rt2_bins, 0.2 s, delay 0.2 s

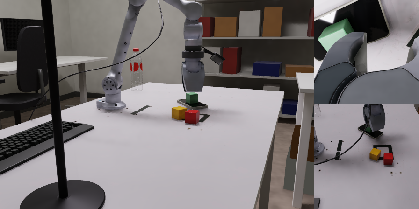R 316 96 77, 0 0 -100, 40 -92 0, 56. Camera 650 -1053 304, -38 89 -23, 92 39 -1

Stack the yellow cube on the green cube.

0 125 85 124 128 127 64 111
